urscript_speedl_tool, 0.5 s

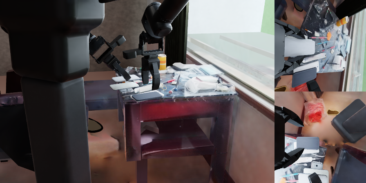R 57 421 1186, 0 100 0, -39 0 92, 87. L -57 421 1355, 58 77 27, 42 0 -91, 70. Camera 484, 0 34 94, 100 0 0

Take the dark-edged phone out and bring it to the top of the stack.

speedl(in_tool([0.000, 0.037, 0.007, 0.00, 0.00, 0.00]), a=5) # right
rq_move(21) # right
speedl(in_tool([-0.003, -0.019, -0.004, 0.00, 0.00, 0.00]), a=5) # left
rq_move(102) # left
